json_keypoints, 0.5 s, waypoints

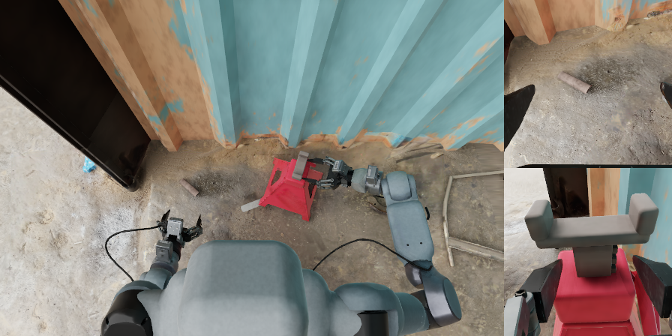R 438 -180 276, 28 89 -34, 95 -30 0, 63. L 297 218 239, 81 -11 -58, -14 -99 -1, 101. Camera 46 -10 1537, 30 1 -95, 1 -100 0
{"right": {"points": [404.1, -287.1, 317.3, 398.5, -167.1, 275.9, 477.9, -192.3, 275.9]}, "left": {"points": [200.2, 231.0, 308.3, 288.3, 157.5, 238.1, 305.6, 277.7, 238.9]}}

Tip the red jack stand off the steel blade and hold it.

{"right": {"points": [409.6, -266.0, 311.3, 434.0, -155.2, 270.8, 453.8, -161.5, 270.8]}, "left": {"points": [200.0, 229.8, 308.2, 287.7, 155.9, 238.0, 305.7, 276.0, 239.0]}}
